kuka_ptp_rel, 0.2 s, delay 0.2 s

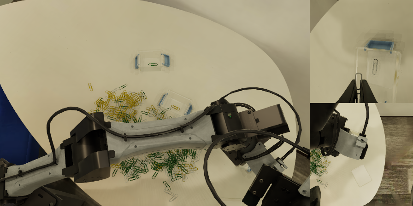R joints -12 77 97 -84 -5 -12, 275 -274 309, 45 0 -90, 2 -100 1, 98. L joints -48 146 137 -53 5 64, 394 -226 88, 25 -41 -88, -87 30 -39, 7. Camera 131 -103 799, 32 19 -93, 52 -85 0

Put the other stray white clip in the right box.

L: PTP_REL {A1 -0.02, A2 3.47, A3 1.21, A4 -0.05, A5 -0.13, A6 -0.04}
L: GRIP(4.4)
